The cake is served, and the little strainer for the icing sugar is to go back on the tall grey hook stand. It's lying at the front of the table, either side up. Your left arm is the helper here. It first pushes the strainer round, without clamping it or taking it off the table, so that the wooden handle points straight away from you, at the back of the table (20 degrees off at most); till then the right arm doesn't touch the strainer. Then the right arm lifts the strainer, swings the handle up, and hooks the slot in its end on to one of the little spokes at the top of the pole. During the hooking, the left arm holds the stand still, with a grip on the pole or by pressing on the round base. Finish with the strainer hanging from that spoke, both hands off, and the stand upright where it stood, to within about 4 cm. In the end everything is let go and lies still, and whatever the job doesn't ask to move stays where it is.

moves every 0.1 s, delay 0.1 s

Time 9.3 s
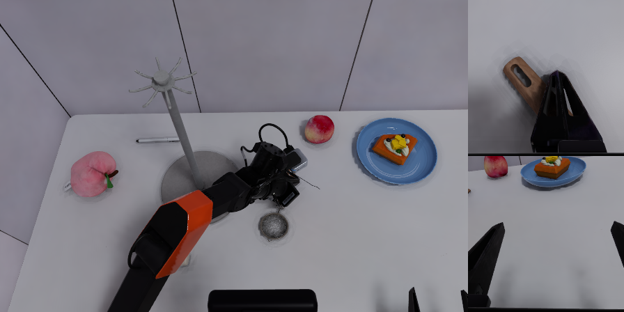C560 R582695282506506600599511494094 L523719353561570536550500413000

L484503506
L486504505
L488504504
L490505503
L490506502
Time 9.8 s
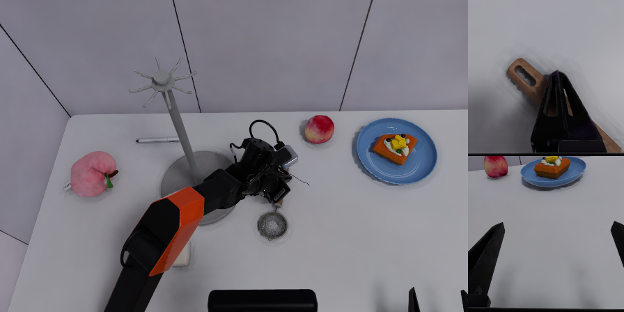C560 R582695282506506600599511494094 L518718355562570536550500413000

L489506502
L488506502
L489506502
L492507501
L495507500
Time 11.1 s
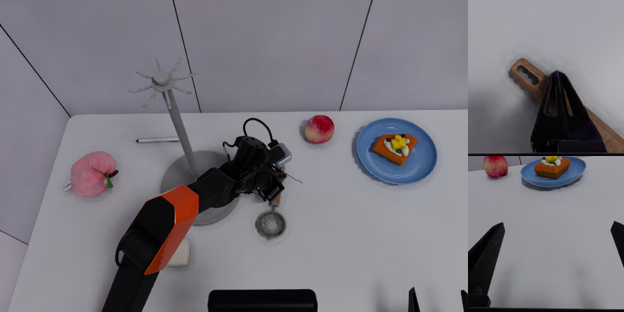C560 R582695282506506600599511494094 L515718356563569536550500413000

R500495503495500499464 L499492497
R500489508489500498477 L497479494
R500487512484499497495 L496466492501499498500
R501486519480499497500 L488463489505498495540
R499489524479498496500 L480464487507497493540
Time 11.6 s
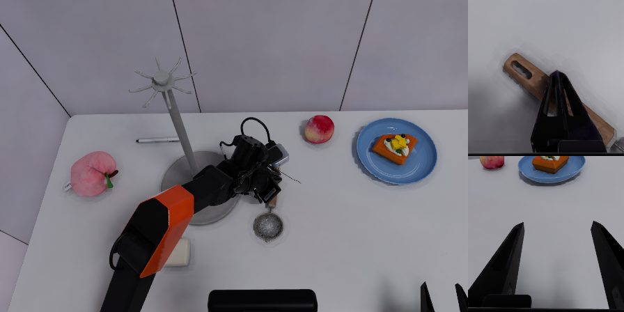C560 R582690284506519598599507492058 L511715353559573534551499414005

R498495518485498497500 L485476491505497495540
R500498519487500499500 L483481491505497495540
R501497521486500499500 L479482488506497493531
R500495523486499499500 L475482486505496494517
R499494526487499501500 L474478487506496493500
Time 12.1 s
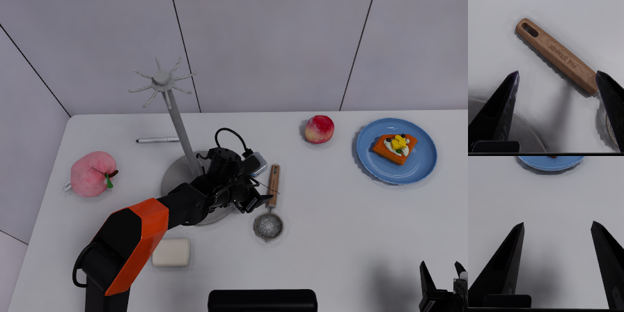C560 R582686293505540592600501494058 L500711347560569541556500417072

R497491528488500502500 L473479485506496493500
R496489531489500503500 L471480484506496493500
R490489534490499503500 L471480484507496493500
R488490535490500504500 L471480485507496493500
R485490536490499504500 L471481484506496493500
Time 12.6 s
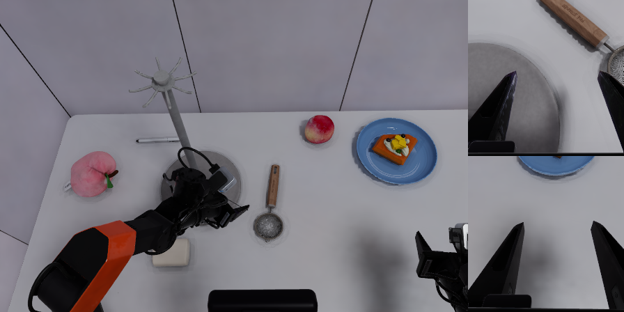C560 R580680306503554584600505493058 L484707339560562550563501422074

R483493537491500503500 L471480485506496493500
R481496538492501502500 L470480485507496493500
R478499537491499502500 L470480485507496493500
R485502524494499501500 L483483491506497495500
R485504523494500501500 L483483492506497495500
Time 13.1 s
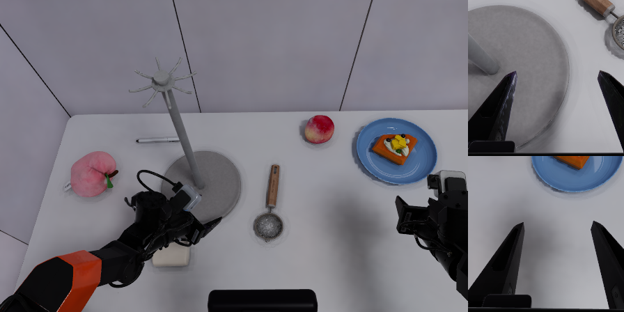C560 R572675322501563577599509491058 L468704331560556557569501427074

R481505526493501501500 L478482489506497494500
R475501533495500501500 L469481485507496494500
R482506522495499500500 L482482492507498495500
R481509520495499500500 L482484492507497496500
R478510523494501500500 L477484490507497495500
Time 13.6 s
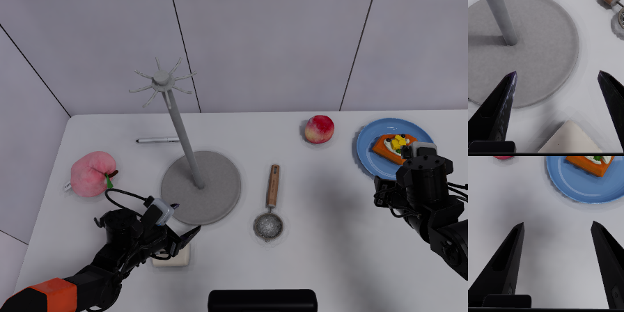C560 R564677332501569572599510489058 L457702325559551563573499432074

R471509529495501500500 L469481486507496494500
R480510520495500499500 L480483493507497496500
R479513517495499499500 L486484499507498497500
R475514519495500499500 L488484501507499496500
R468514523496500499500 L483483503508498495500
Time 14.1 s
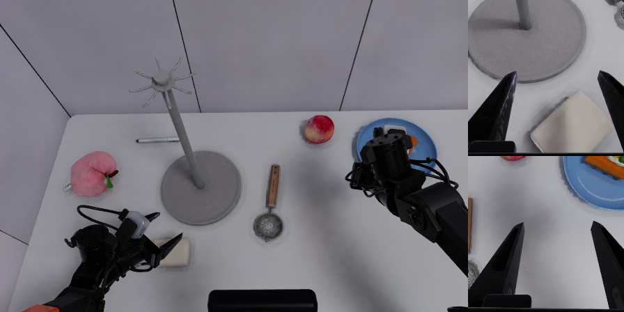C560 R555679342502574568599510486058 L447700320559545567576497436074

R478514515496500499500 L490485503508499497500
R478517513496500499500 L498486515508500497500
R474517514496501499500 L506484526509503496500
R467518518496500499500 L508486532508503495500
R477516512497499498500 L506487522506502497500
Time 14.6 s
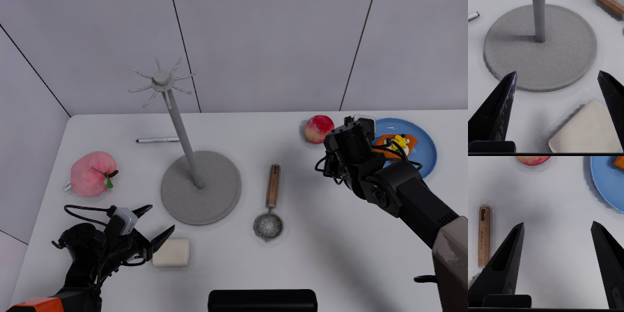C560 R543683349503576565598509484058 L444697325560536571577498436074

R477520510497499498500 L508487523507503497500
R473521509497500498500 L512484529509504496500
R466522511497500498500 L513486536509505495500
R477518507497500498500 L511488523507504497500
R477521506497500498500 L508488515506502498500
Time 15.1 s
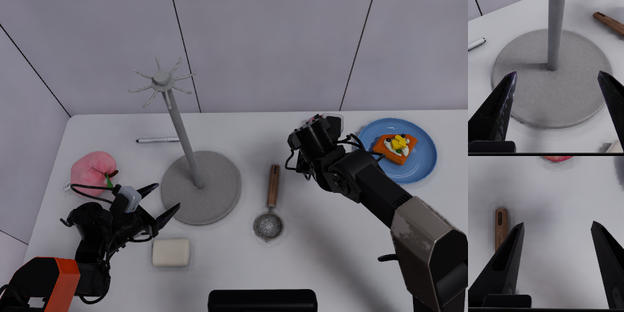C560 R532691354505579562598507483058 L446696338564529571575497433074

R474523505497500498500 L508486512506503498500
R467525506498499498500 L508485515507503498500
R477520503498499498500 L506487511505502498500
R480521501498500497500 L505487505505502498500
R482518501 L505487502505502499500
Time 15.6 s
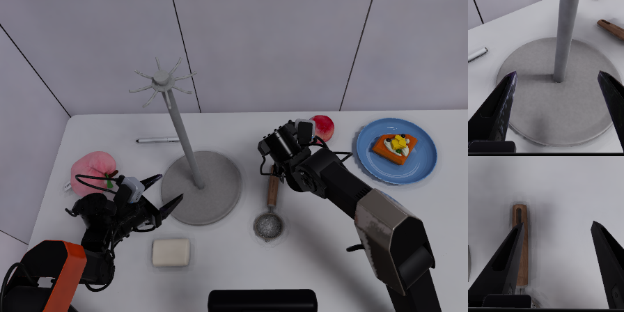C560 R521700356508580559598503482058 L448696342566526571574497433074

R480517501499499499500 L504487502505502499500
R483515500498500499500 L504488502504501499500
R487514500 L504488502504501499500
R489511501 L503490501504501500500
R492509500 L502493501
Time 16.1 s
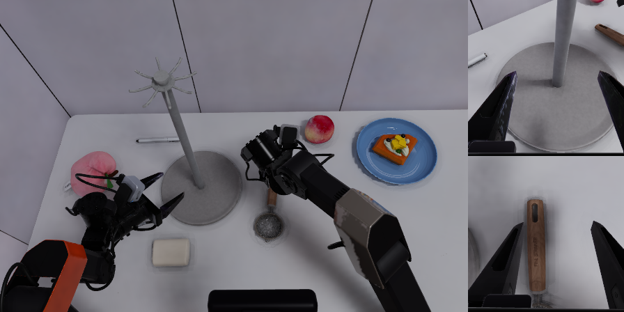C560 R514705356509581558598503482058 L448694343567524571573498432074

R493507499500500498500 L501496500
R493506499
R492507499
R493508499
R495506499
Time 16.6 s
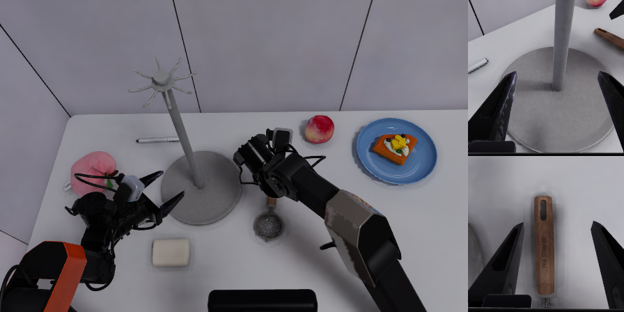C560 R511707356510581558598501482058 L449692343567523571573499431074

R497503499
hold
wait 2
R497503500499500500500 L504501504
R495507499498499500500 L508502508
R493515498495499500500 L517503515
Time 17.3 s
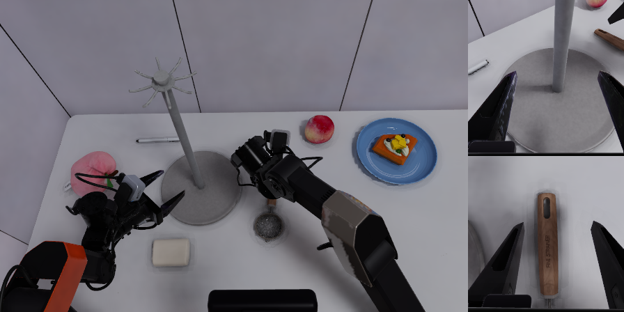C560 R510709356510581558598501482058 L450692343567523571573500431074

R493520497494499501500 L522505518
R494518499495499501500 L519504514
R497515499496499500500 L515504512500501499500
R499513500497499500500 L513503512
R500511500497500500500 L513504511
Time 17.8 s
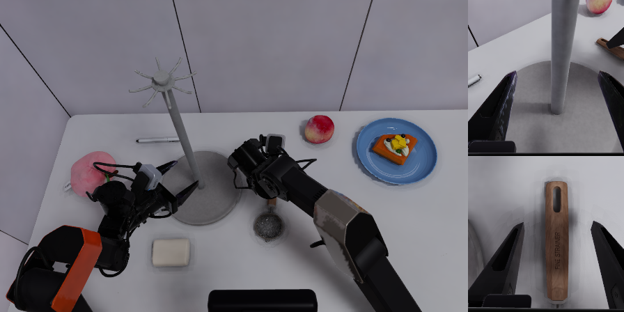C560 R508715355509585553599500483058 L457693350567522571573500431074

R500509500497500500500 L511503508
R500509500497500500500 L508503507
R501507500 L506503505
R502505501 L505503505
R502505500498500500500 L506503505
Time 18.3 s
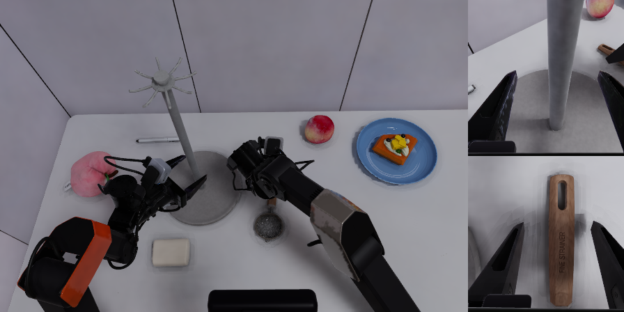C560 R507718355508586550599500484058 L462694354567521571572501431074

R502505500 L506503506
R502506501 L506504505
R502504501498500500460 L503503503499500499460
R502503501498500500460 L501502501499500499460
R501502501499501500460 L500502501500500500460
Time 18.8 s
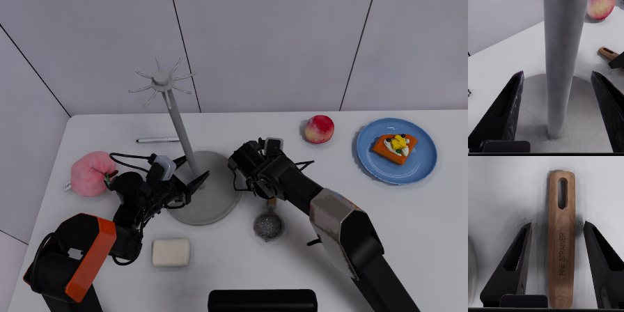C560 R507720354508587548599500484035 L464694355567521571573500431051

R501501501500501500475 L500502500500500500460
R501501501500500500478 L500502500499500500471
R501501500500500500478 L500502500499500500482
R501500500500500500478 L500502500499500500482
L500502500499500500482
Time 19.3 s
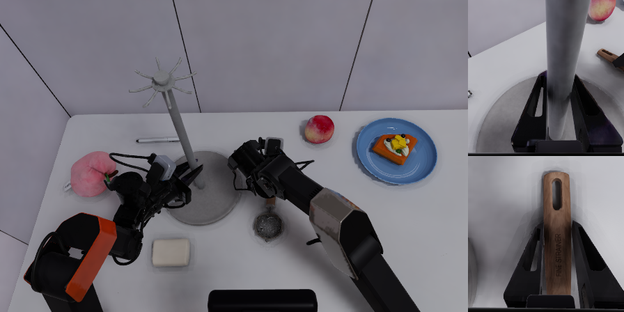C560 R507720355508587548599500484023 L464694356567521571573500431019

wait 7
R501495499
R502489498
R500478496503497502490
R496468497506494504490
R494459494510491506490
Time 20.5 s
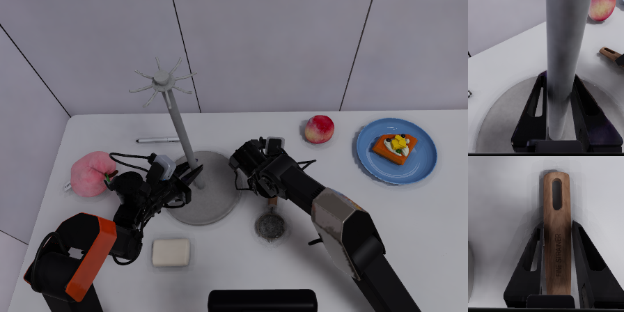C560 R508718354508587548599499486023 L464694356567521571573500431019

R490454495513488508490
R490453491514486509490
R489452491514486509490
R490452491514486509490
R489452492514486509490
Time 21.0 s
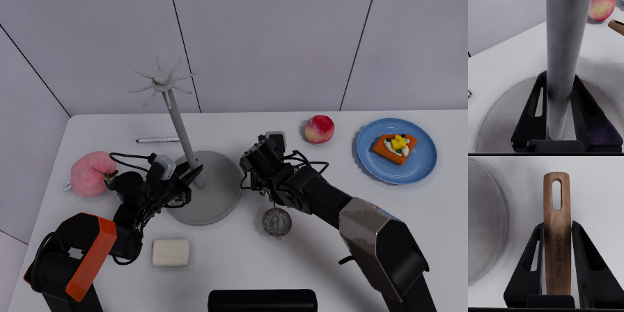C560 R504701353486576563599510509023 L464694356567521571573500431019

R490454492514487509490
R490454492514486509490
R490455492514486509490
R492455492514487509490
R492456493514487508490
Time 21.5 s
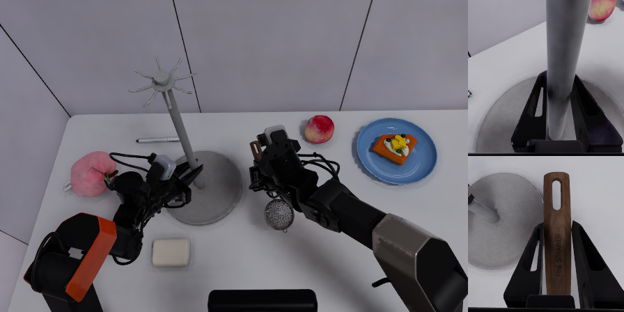C560 R498682350460558571591518536023 L464694356567521571573500431019

R493456494514487508490
R492456494514487509490
R493457494514487508490
R493457494514487508490
R493458495513487508490
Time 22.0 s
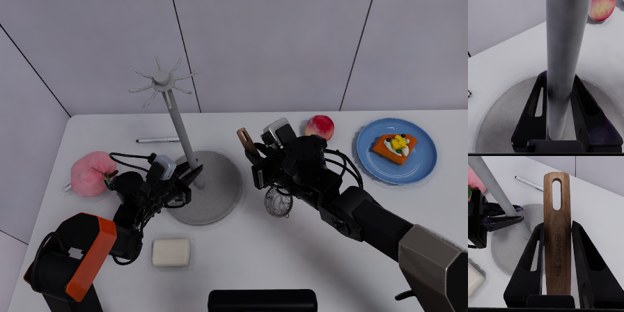C560 R493664347437536569577518561023 L464694356567521571573500431019

R494458495513487508490
R494458495514488508490
R493456495514488509490
R492456495514487508490
R491457496514489509490
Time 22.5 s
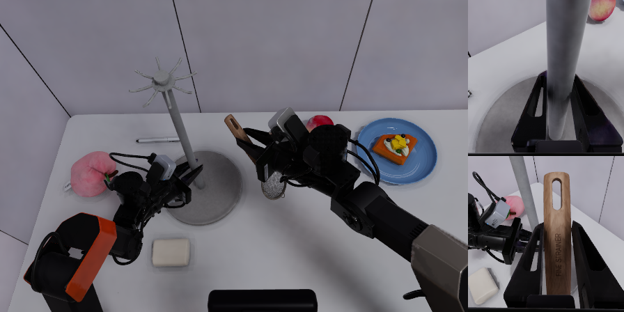C560 R489646344419513556558511581023 L464694356567521571573500431019

R490458498514490510490
R486461499512494512490
R483464502510497513490
R484473501507498511490
R486482499504499508490
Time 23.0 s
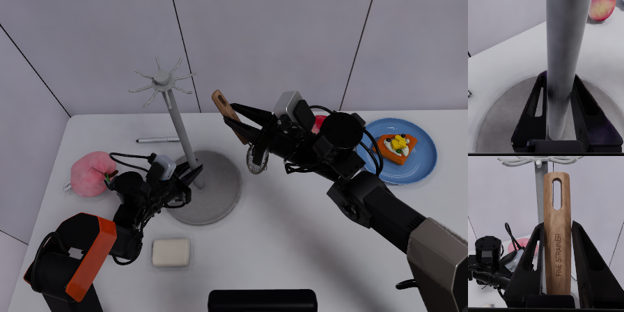C560 R485626343413486547547503588023 L464694356567521571573500431019

R491492499502500504490
R495495498
R498496498
R498496498
R498496498
R498495497
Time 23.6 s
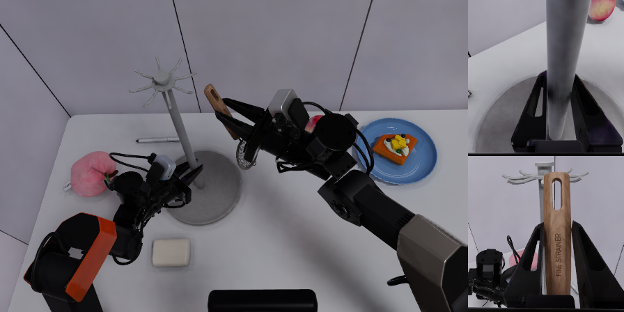C560 R482624343413481546546503589023 L464694356567521571573500431019

R499496498
R499498499
hold
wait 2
R497500500501500503490
R495500500503500505490
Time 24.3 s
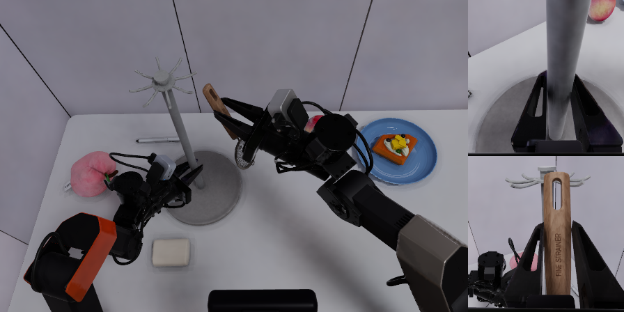C560 R482622343414479546546503589023 L464694356567521571573500431019

R495504500501500503490
R493509502500500503490
R492506502502500505490
R491506501503500505490
R491508502501500504490
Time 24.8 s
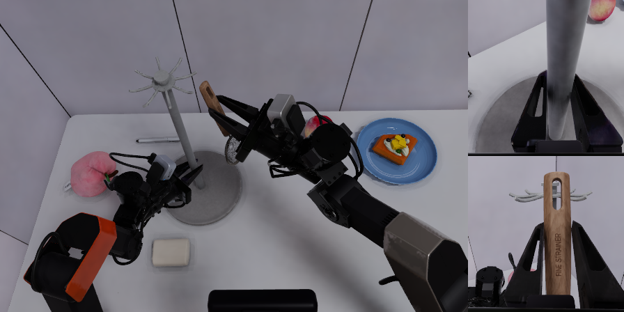C560 R480621342416468545547502588023 L464694356567521571573500431019

R491508502501500505490
R491507502502500505490
R490508502502500505490
R492509503501500503490
R492508504501500502490
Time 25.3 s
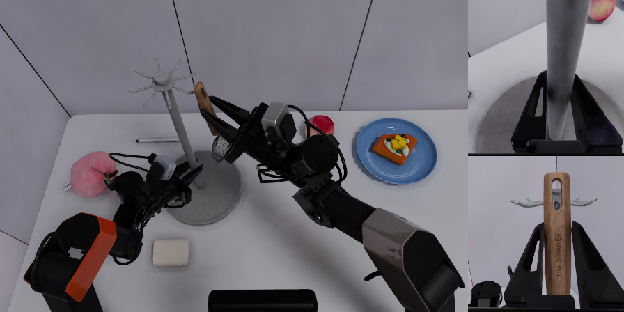C560 R476622343420458543547502588023 L464694356567521571573500431019

R492506505501500502490
R492505504501500503490
R492503504501500503490
R492503504501500503490
R492503504
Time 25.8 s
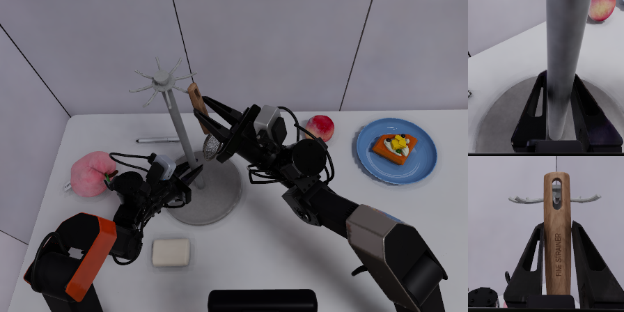C560 R473623344423453542547502588023 L464694356567521571573500431019

R492504504501499502490
R492503504501499503490
R492503504
R492505505501500502490
R492505505501500503490
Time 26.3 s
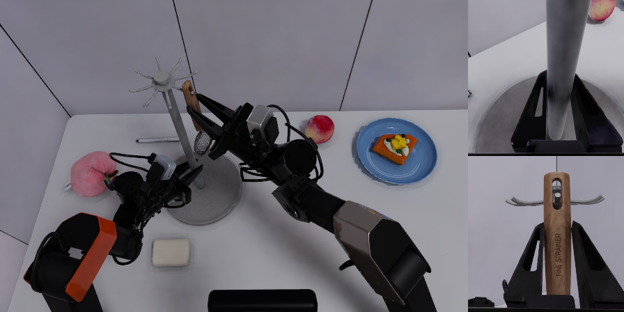C560 R470623346425449541547502588023 L464694356567521571573500431019

R493506504
R494508503500500501490
R497506502
R499504502
R499502501
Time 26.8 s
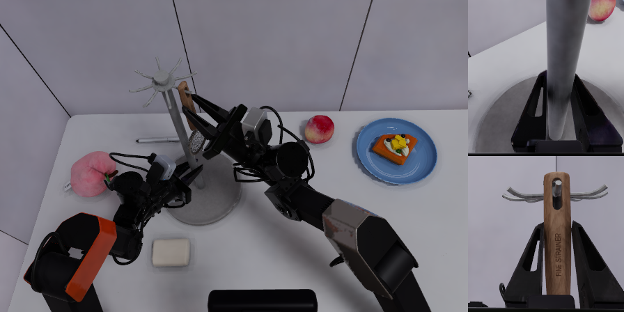C560 R468625347426446541547502588023 L464694356567521571573500431019

hold
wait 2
R500500500500500500533
R500500500500500500533
R500500500500500500527
R500500500500500500508
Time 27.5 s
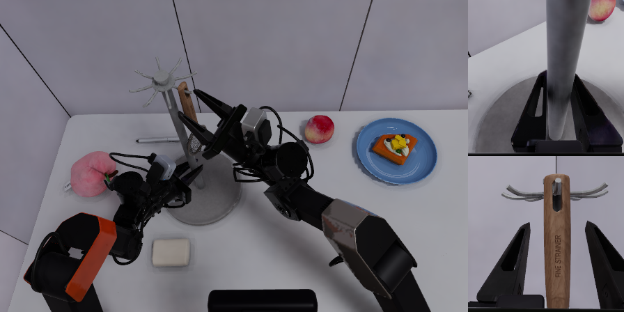C560 R468625347426446541547502588051 L464694356567521571573500431019

hold
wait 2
R504501499 L500500500500500500538
R507500496 L500500500500500500538
R515501493 L499496500501500500530
R522499489 L499489499503500500511
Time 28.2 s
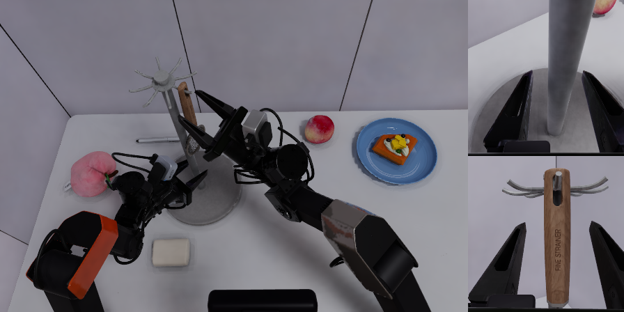C560 R469627347426446541547503588055 L464697356567524570573498431049

R529491486 L494483494503500500500
R529486486 L490478490503500499500
R522487490 L491479493504500499500
R521481490 L488476489503500500500
R522478489 L485473484
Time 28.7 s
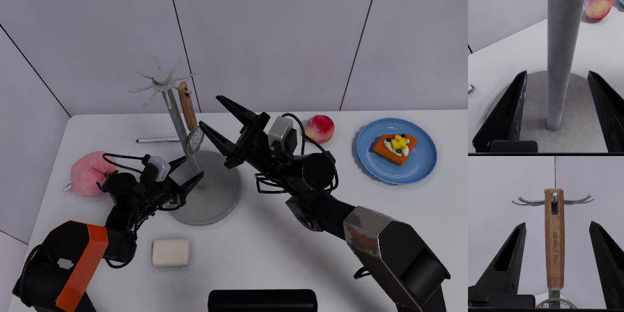C560 R479624341427446541547503588055 L461692353567523570572498431055

R521479490 L485469486504499499500
R518481491 L489475490505499499500
R510491496 L494488494
R504497499 L497493497
R501501501 L499494499
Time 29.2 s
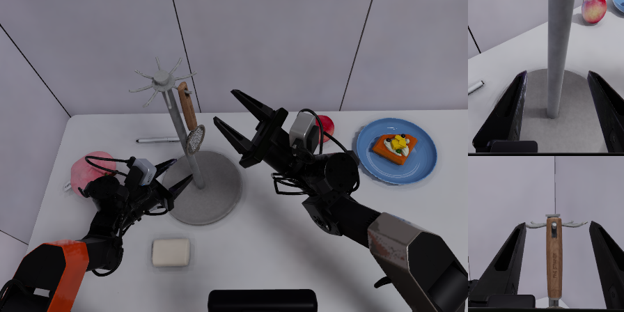C560 R485616338427445541547502588055 L456685348567523571573498432055

R501502501 L500494499
R501502501 L500494499
R501502501 L500495499
R501502501 L500496499
R500502501 L500498500
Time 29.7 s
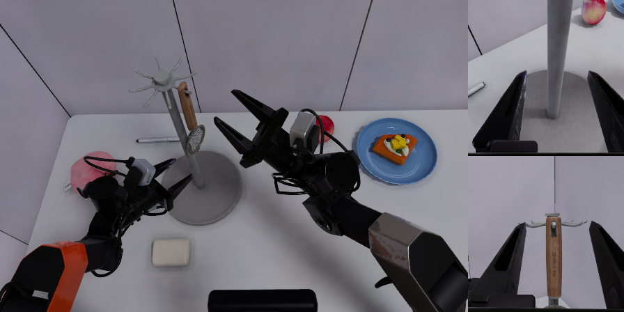C560 R485616338427445541547502588055 L456684348567522571573499432055

hold
hold
hold
hold
hold
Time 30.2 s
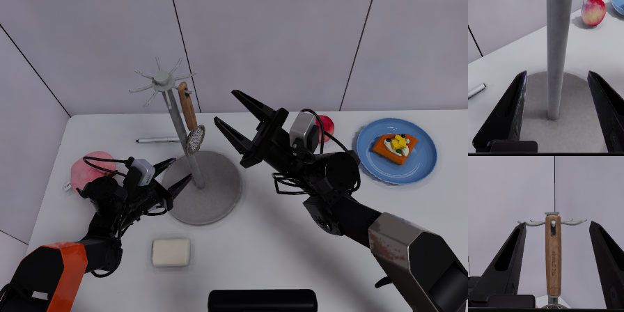C560 R485616338427446541547503588055 L456684348567521571573499431055

hold
hold
hold
hold
hold
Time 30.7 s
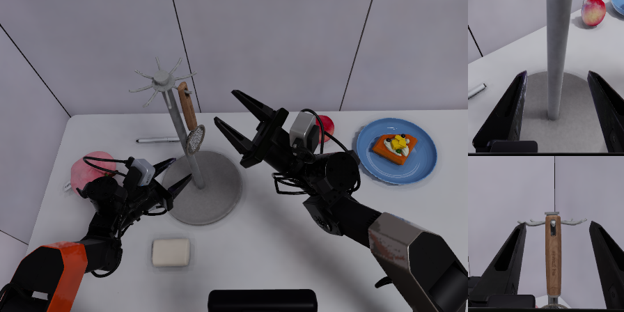C560 R485617338427446541547503588055 L456684348567521571573499431055

hold
hold
hold
hold
hold
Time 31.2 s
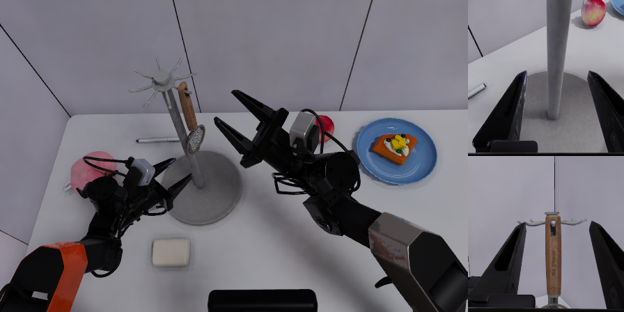C560 R485617338427446541547503588055 L456684348567521571573499431055

done
